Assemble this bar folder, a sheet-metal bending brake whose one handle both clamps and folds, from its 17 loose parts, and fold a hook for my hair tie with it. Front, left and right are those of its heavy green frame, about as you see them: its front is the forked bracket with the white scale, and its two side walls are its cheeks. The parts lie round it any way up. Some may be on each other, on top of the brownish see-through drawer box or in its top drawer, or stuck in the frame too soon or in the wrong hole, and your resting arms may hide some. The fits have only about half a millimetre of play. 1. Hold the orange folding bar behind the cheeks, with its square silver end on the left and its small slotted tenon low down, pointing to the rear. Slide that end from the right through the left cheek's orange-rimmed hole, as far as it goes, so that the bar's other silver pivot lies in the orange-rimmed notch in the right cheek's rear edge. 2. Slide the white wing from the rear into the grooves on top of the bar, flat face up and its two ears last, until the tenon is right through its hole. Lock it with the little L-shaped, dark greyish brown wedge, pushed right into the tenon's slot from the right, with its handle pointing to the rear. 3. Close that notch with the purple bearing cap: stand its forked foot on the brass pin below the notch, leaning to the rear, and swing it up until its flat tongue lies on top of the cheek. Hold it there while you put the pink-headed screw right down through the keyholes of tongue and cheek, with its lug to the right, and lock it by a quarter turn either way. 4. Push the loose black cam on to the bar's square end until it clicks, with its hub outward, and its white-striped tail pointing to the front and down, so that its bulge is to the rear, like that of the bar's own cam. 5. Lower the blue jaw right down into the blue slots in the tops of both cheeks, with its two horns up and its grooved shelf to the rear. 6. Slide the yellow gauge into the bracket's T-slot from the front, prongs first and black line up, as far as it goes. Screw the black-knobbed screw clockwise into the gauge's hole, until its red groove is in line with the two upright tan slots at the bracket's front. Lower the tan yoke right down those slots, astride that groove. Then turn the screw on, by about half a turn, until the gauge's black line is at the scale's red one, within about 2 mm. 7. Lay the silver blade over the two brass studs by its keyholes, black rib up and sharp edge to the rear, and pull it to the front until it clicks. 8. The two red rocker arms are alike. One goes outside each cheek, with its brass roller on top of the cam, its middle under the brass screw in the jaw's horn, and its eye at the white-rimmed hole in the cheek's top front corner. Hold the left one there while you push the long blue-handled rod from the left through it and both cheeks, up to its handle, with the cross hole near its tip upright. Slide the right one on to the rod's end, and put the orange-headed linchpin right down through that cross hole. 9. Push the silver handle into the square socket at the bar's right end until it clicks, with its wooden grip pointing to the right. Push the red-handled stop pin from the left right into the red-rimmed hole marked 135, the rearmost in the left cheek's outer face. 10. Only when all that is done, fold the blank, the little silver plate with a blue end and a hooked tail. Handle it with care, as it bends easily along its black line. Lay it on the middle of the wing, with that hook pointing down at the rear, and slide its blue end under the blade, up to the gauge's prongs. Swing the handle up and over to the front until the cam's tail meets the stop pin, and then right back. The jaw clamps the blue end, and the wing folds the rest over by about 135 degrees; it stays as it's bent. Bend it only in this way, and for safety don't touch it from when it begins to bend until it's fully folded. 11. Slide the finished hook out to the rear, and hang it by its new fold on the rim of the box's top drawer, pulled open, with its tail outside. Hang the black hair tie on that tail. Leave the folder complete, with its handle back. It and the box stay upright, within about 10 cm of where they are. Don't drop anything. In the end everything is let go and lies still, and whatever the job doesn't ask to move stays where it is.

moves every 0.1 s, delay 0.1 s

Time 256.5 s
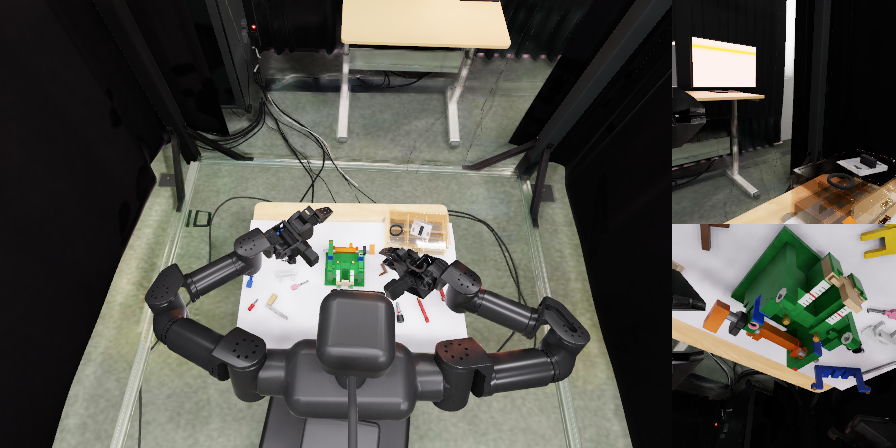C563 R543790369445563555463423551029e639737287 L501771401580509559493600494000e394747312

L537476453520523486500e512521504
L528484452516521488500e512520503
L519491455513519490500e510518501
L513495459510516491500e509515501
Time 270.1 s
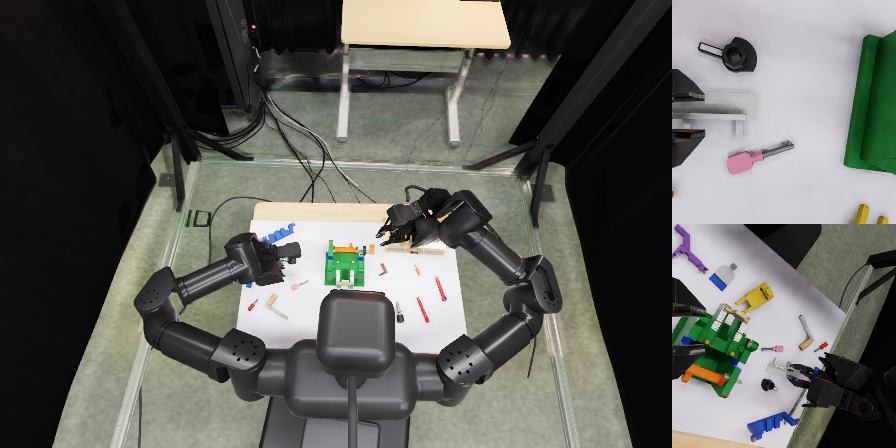C563 R536754366439578484460487591020e625734315 L455826366527596503512500401022e390742308

L502510499
L502507499
L501504500
L501503499
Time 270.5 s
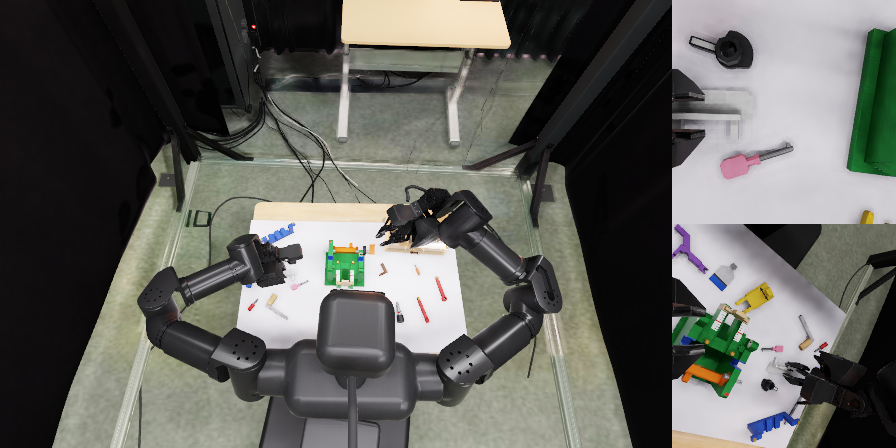C563 R536754366439578484460487591020e625734315 L455829366527596503512499401022e390743308

L501501500500501500478
L501501500500501500478
L500501500500500500488
hold
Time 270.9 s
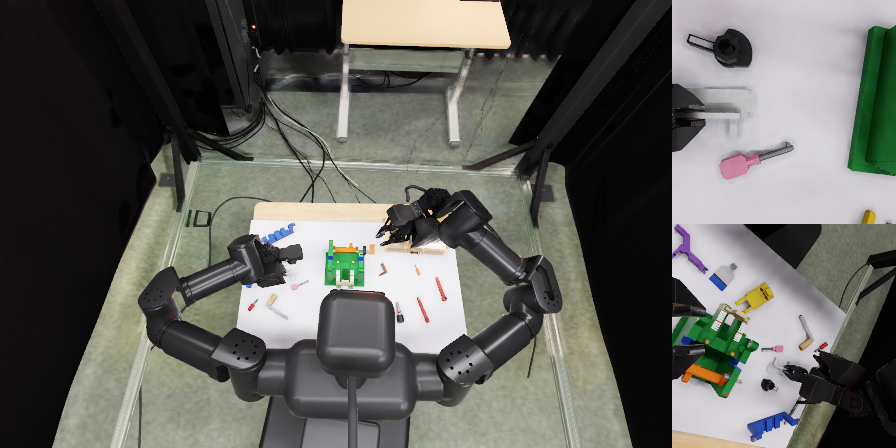C563 R536754366439578484460487591020e625734315 L455829366526596503511500401004e390744309

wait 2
L500495499
L500489499
L500485500
L500484502
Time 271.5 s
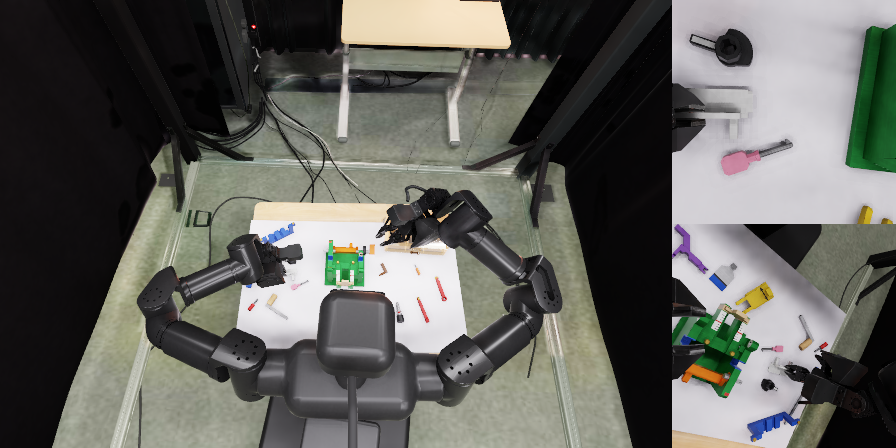C563 R536754366439578484460487591020e625734315 L455827365526596502511499401005e390743308

L500478501
L500471501
L501479502
L501492502
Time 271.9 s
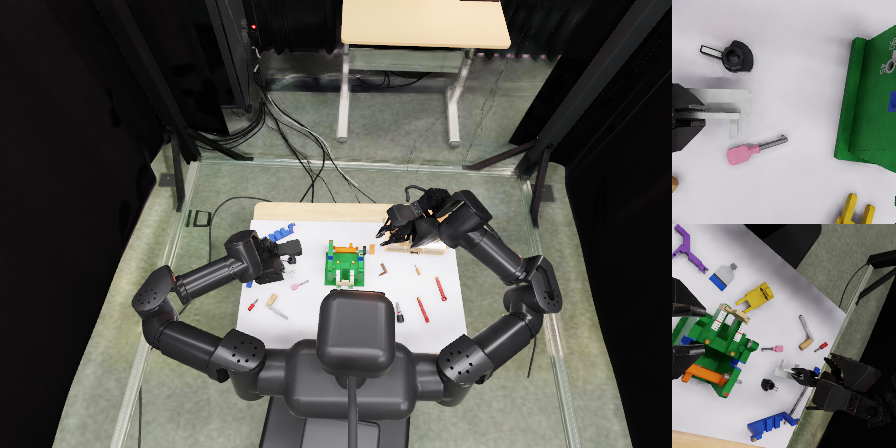C563 R536754366439578484460487591020e625734315 L455818366526596502511499401005e389740308

hold
hold
L501499504502501500497e500500500
L504498516507502500497e501501501
L508496532515504499497e502503502
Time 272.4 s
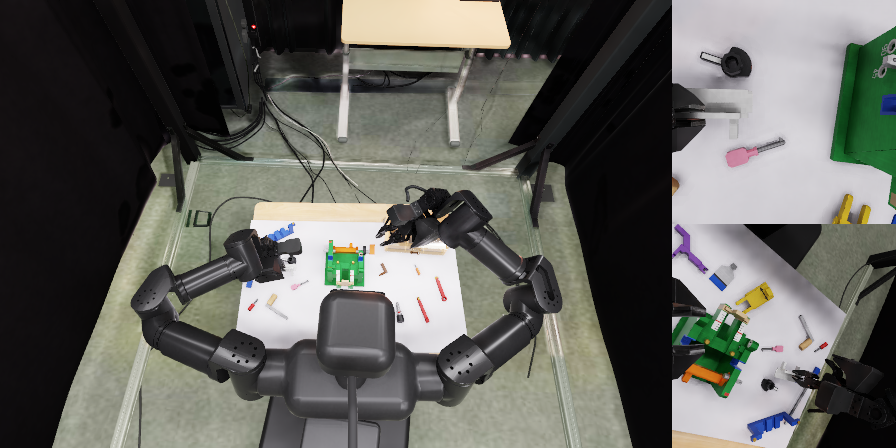C563 R536754366439578484460487591020e625734315 L456817367526596505510502401005e389740308

L514491546522506498497e503505503
L520485556527508497497e504507504
L527476562532510496497e505508505
L533466563536511494497e506509505
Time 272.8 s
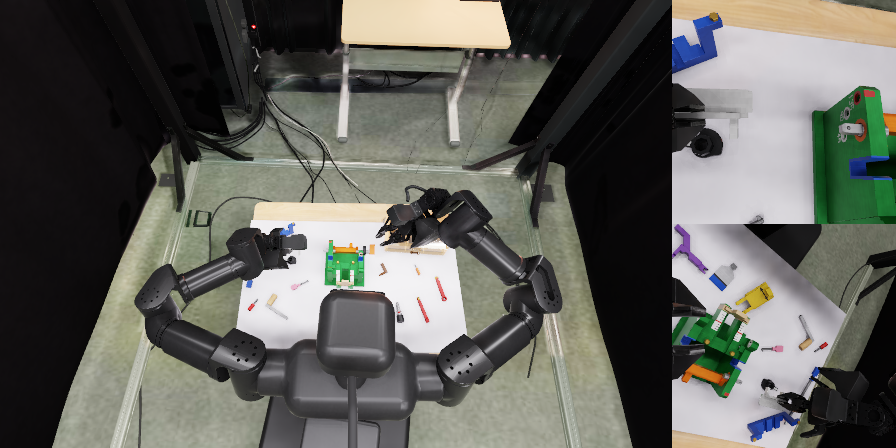C563 R536754366439578484460487591020e625734315 L462812388532588535502536407005e391742309

L541456557539513493497e506511505
L547448547540515492497e507512506
L553443531539518491497e508513505
L554441514538519490497e508513505
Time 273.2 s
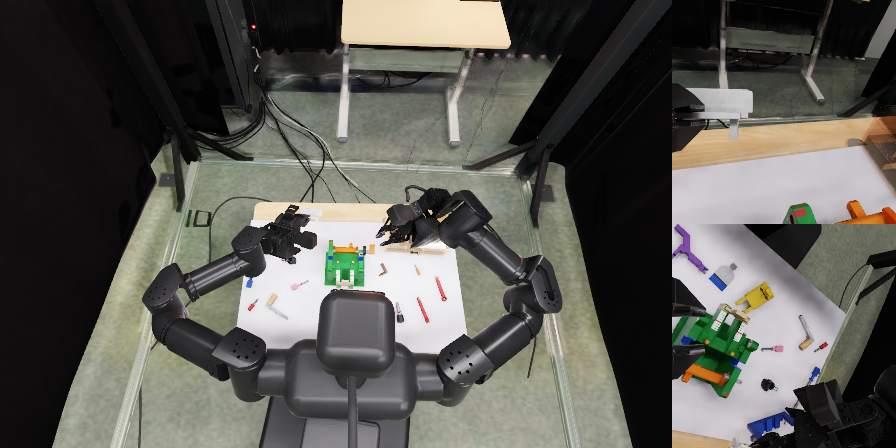C563 R536754366439578484460487591020e625734315 L481792410551552569493582443005e393746312

L555444496537521489497e508514504
L553451478534523488497e508514503
L548460464529524488497e508514503
L541470454525524489497e508514502
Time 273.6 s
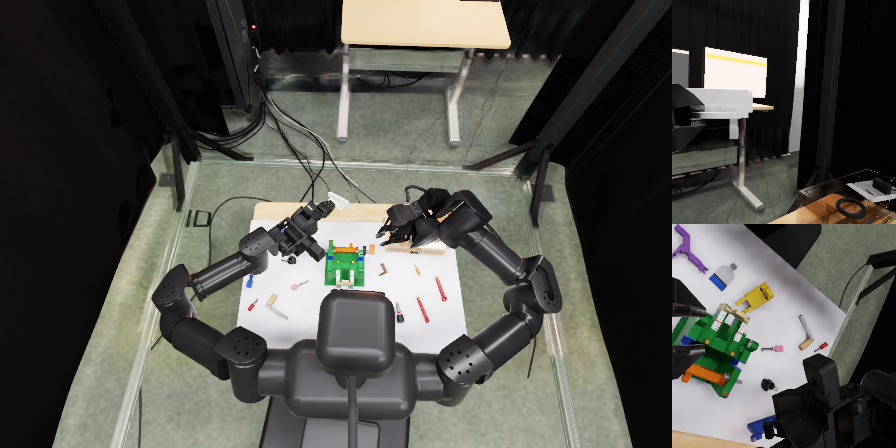C563 R536754366439578484460487591020e625734315 L503768406578504563499600495004e396751313

L533479448522524490497e508513501
L525489446517522491497e507512501
L518496449513520492497e506511500
L512500453510519494497e506510500
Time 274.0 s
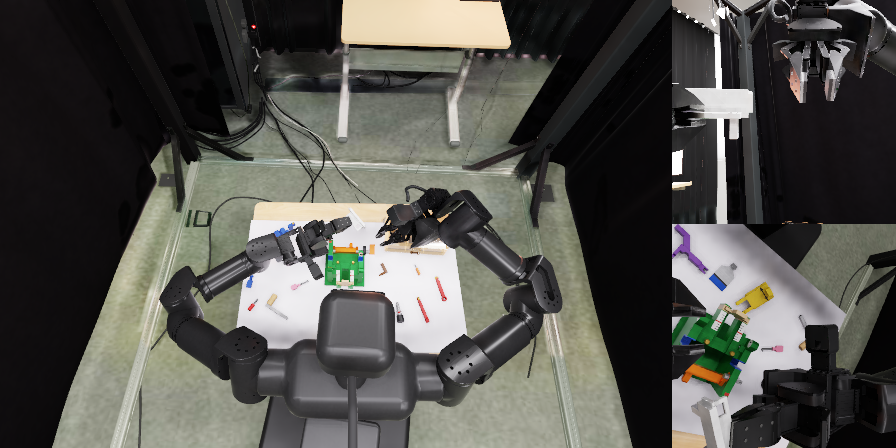C563 R536754366439578484460487591020e625734315 L517760381593474527520595523004e400757314

L507503463507515495497e505508500
L503503474504510496497e503505500
L502503484502506498497e502503500
L501502493e501502500
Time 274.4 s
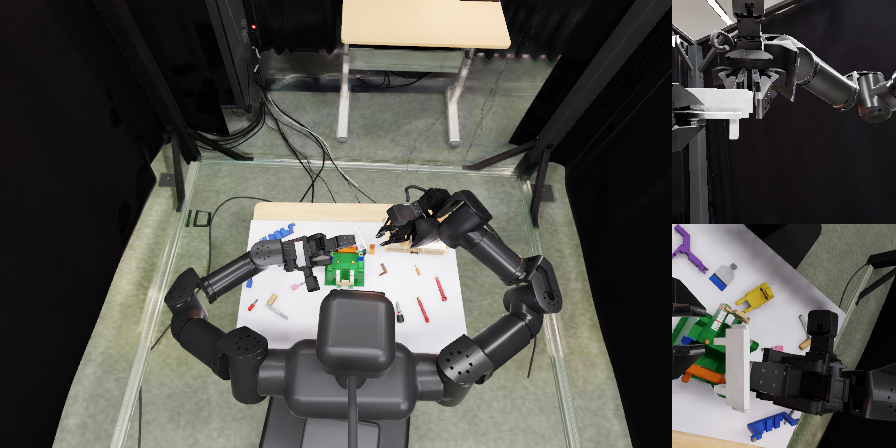C563 R536754366439578484460487591020e625734315 L519760369594468509529592526004e401759314

L500501498
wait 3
R498501500
R497502499
R496504499
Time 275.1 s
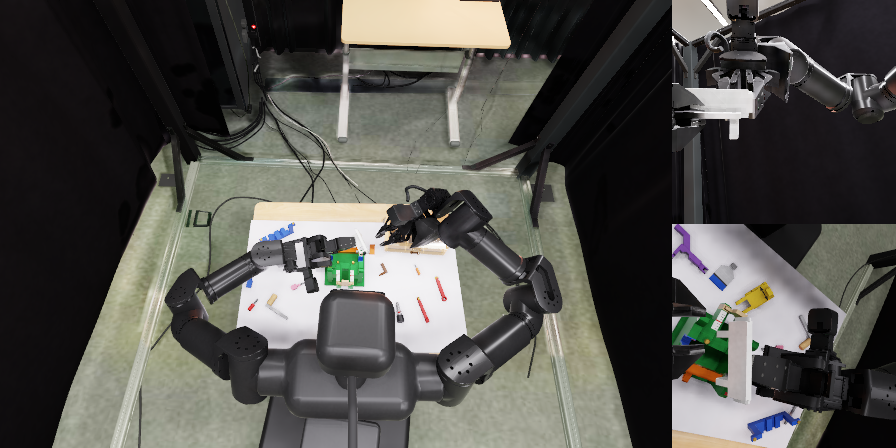C563 R536754366439578484460487591020e625734315 L519761369594468509529592526004e401760314

R495506498
R496505498
R496505498
R496504498
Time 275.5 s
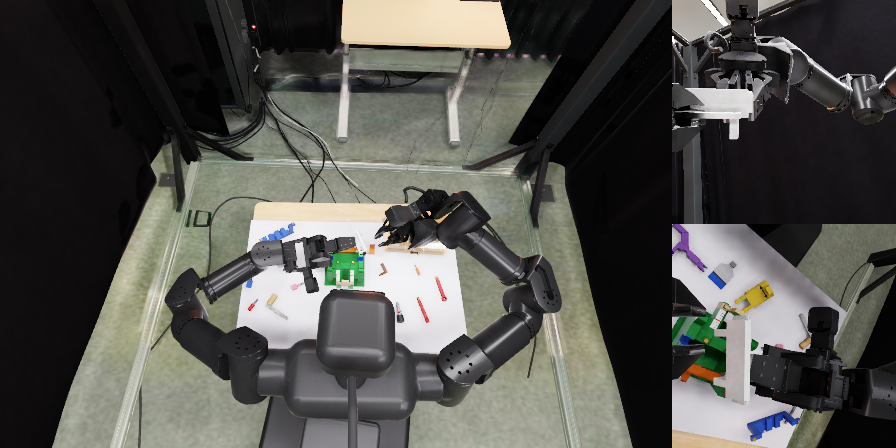C563 R535755366439578485460487591020e625734315 L519761369594468509529592526004e401760314

R497504498
R497503499
R498503499
R498502499
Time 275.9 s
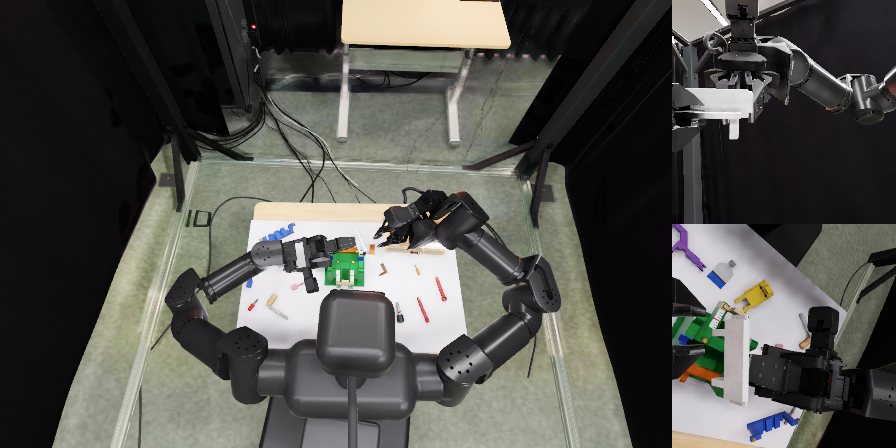C563 R534756366439578484460487591020e625734316 L519761369594468509529592526004e401760314

R499502499
R499502499
R499502499
R499502499
R499502499
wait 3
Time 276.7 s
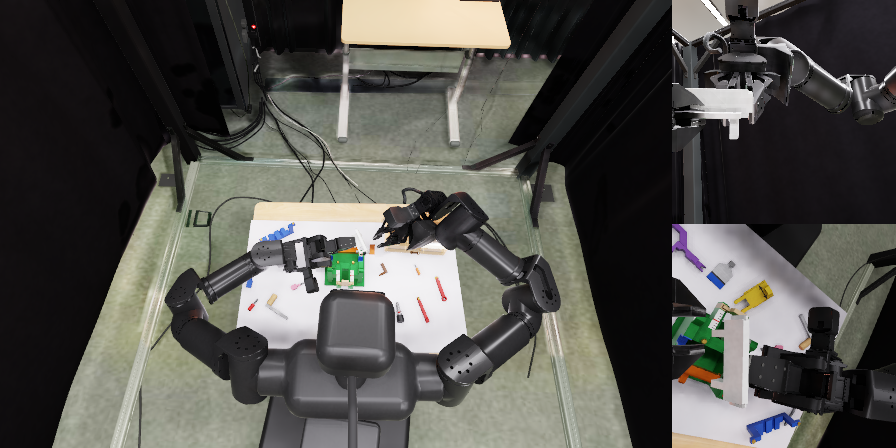C563 R534757366439578484460487591020e624735316 L519761369594468509529592526005e401760314

hold
R496503499
R493507499501500499500
R491511497
R491511497
R493510497
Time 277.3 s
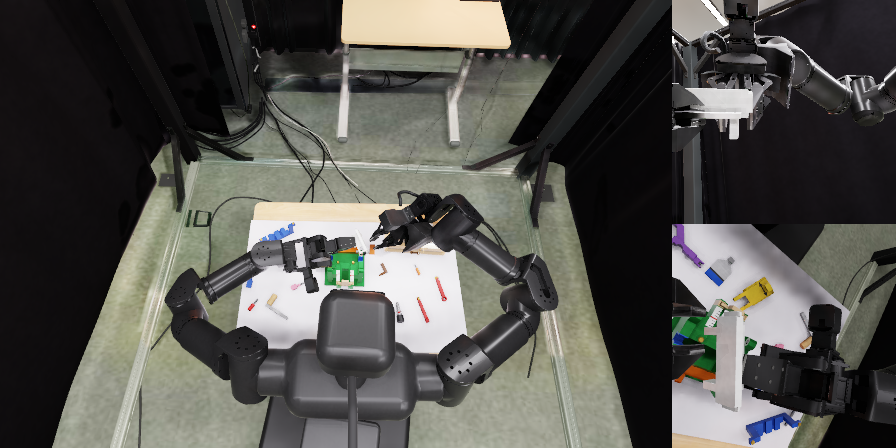C563 R531760365440578485460486590020e624736317 L519761369594468509529592526005e401760314

R495508498
R496506498
R496505498
R496505499
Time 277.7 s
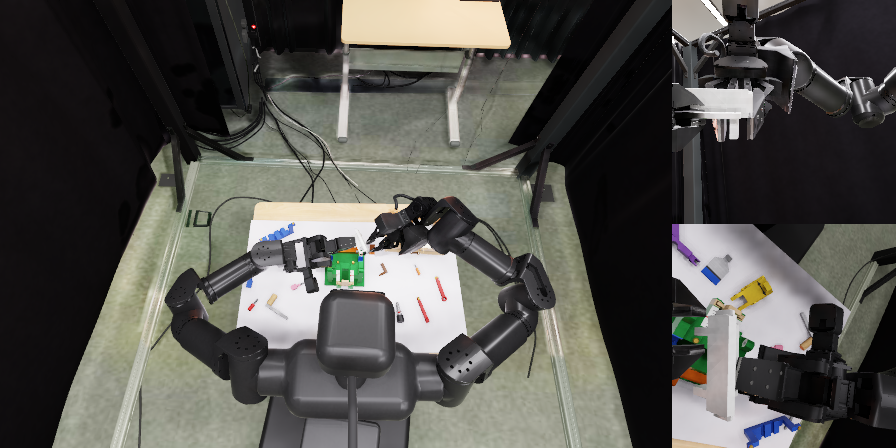C563 R529762364440578485460487590020e623737317 L519761369594468509529592526005e401760314

R496505499
R497504499
R498504499
R499503499
